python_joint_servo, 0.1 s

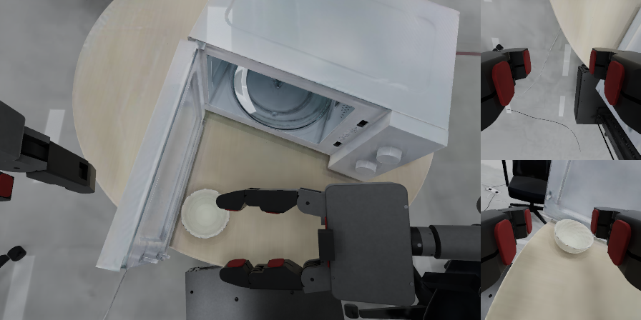R joints -28 66 136 102 -80 -28 -62, 276 125 101, 13 91 -38, 96 -3 27, 106. L joints -148 -62 126 -113 -72 132 -65, 382 422 156, 0 -1 -100, -3 -100 1, 106. Camera 263 149 592, 30 -11 -95, -9 -99 9
right.servo_j([-0.495, 1.147, 2.374, 1.780, -1.404, -0.488, -1.090])
right.gripper.move(0.106)
left.servo_j([-2.580, -1.083, 2.205, -1.965, -1.261, 2.304, -1.142])
left.gripper.move(0.106)

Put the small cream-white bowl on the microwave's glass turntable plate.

right.servo_j([-0.530, 1.160, 2.388, 1.749, -1.438, -0.505, -1.086])
